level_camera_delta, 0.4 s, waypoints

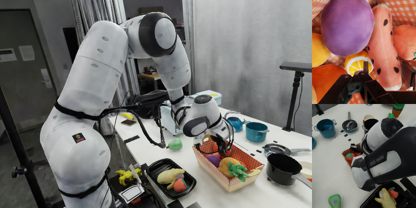R 272 535 708, 34 91 23, 26 -33 91, 56. Camera 614, -4 33 94, 99 13 0

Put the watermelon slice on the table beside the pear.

R500501501500500500457
